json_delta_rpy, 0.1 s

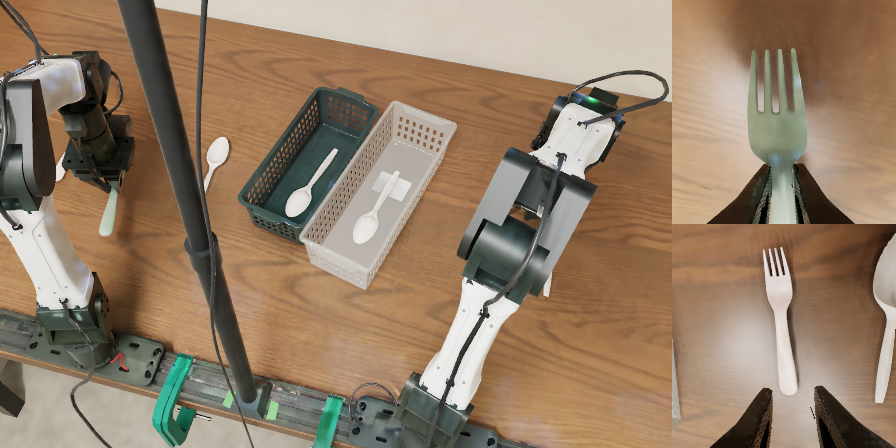R 361 -324 106, 10 20 -97, -5 -98 -21, 25. L 264 336 63, -5 -1 -100, 24 -97 0, 14. Camera -278 -197 977, 52 14 -84, 26 -97 0

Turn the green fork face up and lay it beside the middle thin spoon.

{"right": {"position": {"x": -4.2, "y": 13.0, "z": 6.1}, "rotation": {"roll": 2.1, "pitch": -0.6, "yaw": -0.7}, "grip": 0.35}, "left": {"position": {"x": 1.5, "y": -2.0, "z": 4.8}, "rotation": {"roll": 0.0, "pitch": 0.1, "yaw": 1.6}, "grip": 0.00}}
